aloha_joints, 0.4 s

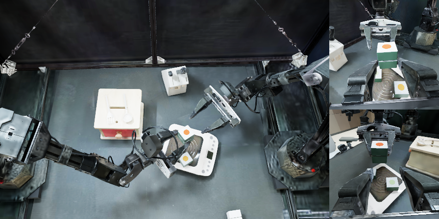R joints -56 11 50 -91 -81 29, 99 -133 137, -52 84 -16, 85 53 0, 53. L joints -11 26 25 -55 -57 29, 48 -82 140, 52 -85 -12, -85 -53 6, 37. Camera -265 -12 972, 45 -2 -89, -4 -100 0
[-0.185, 0.450, 0.428, -0.952, -0.987, 0.503, 0.56, -0.973, 0.198, 0.867, -1.594, -1.406, 0.503, 0.81]

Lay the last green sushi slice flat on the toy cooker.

[-0.185, 0.450, 0.428, -0.952, -0.987, 0.503, 0.00, -0.969, 0.100, 0.898, -1.586, -1.442, 0.581, 0.83]
